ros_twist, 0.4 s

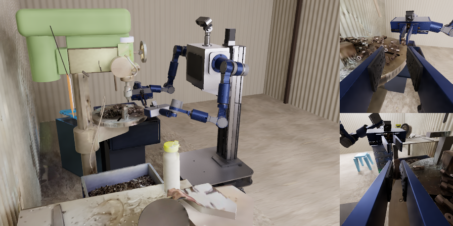R 496 -49 63, 11 97 -21, 99 -13 -4, 10. L 502 69 68, 16 -97 -15, -98 -17 4, 31. Base. Camera 1039 1834 702, -34 -88 -34, -93 36 0

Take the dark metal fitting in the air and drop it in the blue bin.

right_twist: {linear: {x: 0.003, y: 0.000, z: -0.001}, angular: {x: 0.13, y: -0.04, z: 0.16}}
right_gripper: {position: 0.000}
left_twist: {linear: {x: -0.003, y: -0.037, z: -0.008}, angular: {x: -0.09, y: -0.06, z: -0.26}}
left_gripper: {position: 0.031}
cmd_vel: {linear: {x: 0.000, y: 0.000}, angular: {z: 0.000}}
